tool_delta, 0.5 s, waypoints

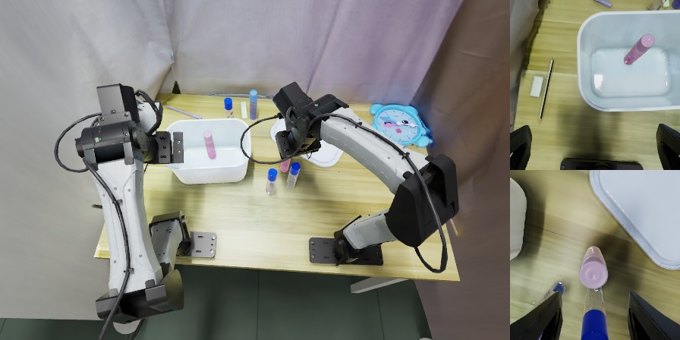R 113 685 426, -7 96 28, 97 -1 26, 54. L -219 581 359, -2 87 50, 100 0 4, 98. Camera 833, 1 88 47, 100 -2 0

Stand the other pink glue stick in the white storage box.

R503498539500500500501 L500500500500500500500
